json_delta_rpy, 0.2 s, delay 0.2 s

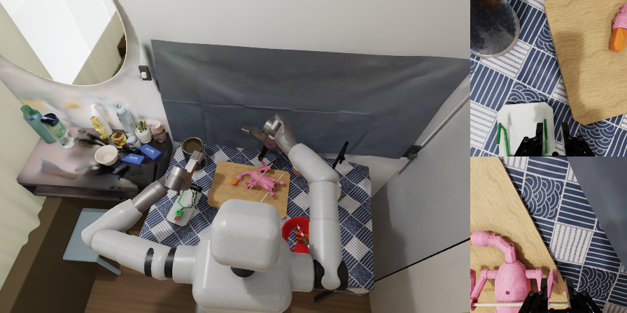R 590 -74 104, 8 12 -99, 83 -55 0, 23. L 402 226 96, 33 -19 -93, -35 -93 6, 23. Camera -181 10 1243, 56 4 -83, 7 -100 0

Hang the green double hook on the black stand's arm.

{"right": {"grip": 0.35}, "left": {"position": {"x": 1.5, "y": -0.4, "z": 0.1}, "rotation": {"roll": -0.1, "pitch": 0.1, "yaw": -0.1}, "grip": 0.35}}
